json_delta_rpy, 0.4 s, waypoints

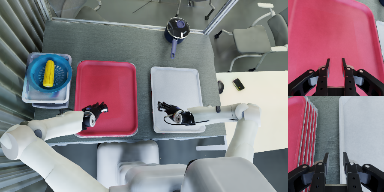R 400 -114 141, 58 27 -77, -2 -94 -34, 29. L 400 229 138, 57 -29 -77, -2 -94 35, 29. Camera 151 201 1140, 28 -20 -94, -5 -98 19

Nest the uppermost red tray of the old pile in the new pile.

{"right": {"position": {"x": -0.8, "y": 119.2, "z": -6.3}, "rotation": {"roll": 0.1, "pitch": 0.0, "yaw": 0.2}, "grip": 0.34}, "left": {"position": {"x": 2.2, "y": 120.2, "z": -4.1}, "rotation": {"roll": 0.4, "pitch": -0.5, "yaw": 0.4}, "grip": 0.34}}
